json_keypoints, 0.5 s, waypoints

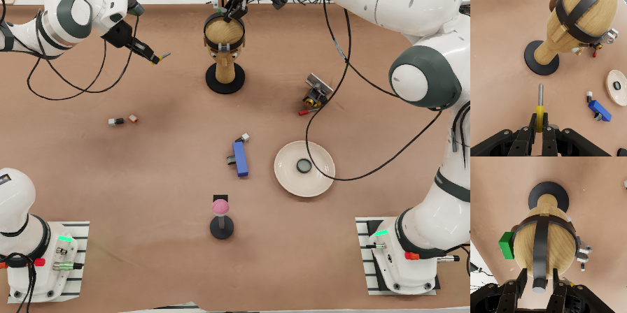R 620 -18 309, 3 50 -87, -100 4 -1, 41. L 531 215 213, 0 -57 -82, -65 -62 44, 13. Camera -202 -9 1072, 42 -2 -91, -3 -100 1
{"right": {"points": [616.9, -77.5, 412.7, 650.4, -18.7, 309.1, 589.9, -16.4, 308.6]}, "left": {"points": [531.6, 283.8, 311.6, 520.4, 205.0, 220.4, 541.5, 225.4, 206.0]}}

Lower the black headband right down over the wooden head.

{"right": {"points": [621.2, -72.1, 423.4, 649.6, -12.7, 318.6, 589.9, -11.0, 320.5]}, "left": {"points": [531.5, 283.8, 311.7, 524.3, 208.8, 217.7, 537.4, 221.4, 208.8]}}
